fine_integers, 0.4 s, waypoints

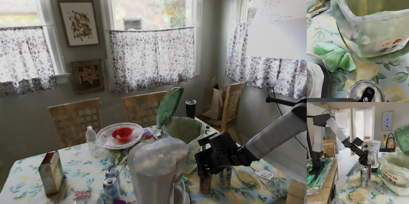R 424 -57 129, 75 -24 -62, -31 -95 0, 74. Camera 154 550 705, 63 -69 -35, -75 -66 -6
42435,-5679,12914,26759,-4214,12982,7375

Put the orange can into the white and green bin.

43488,-6588,12847,26658,-4402,13005,6920
